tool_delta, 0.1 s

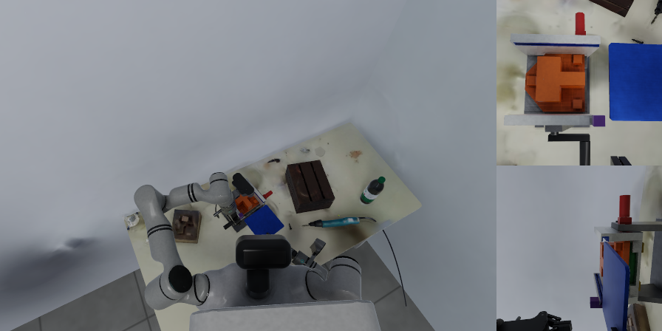R 102 1139 392, -80 -3 60, -2 100 3, 4. L -37 1066 436, 12 99 8, 61 -1 -79, 4. Camera 1287, 1 84 54, 100 -2 0

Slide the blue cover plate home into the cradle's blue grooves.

R504502504500499500496 L500500500500500500499
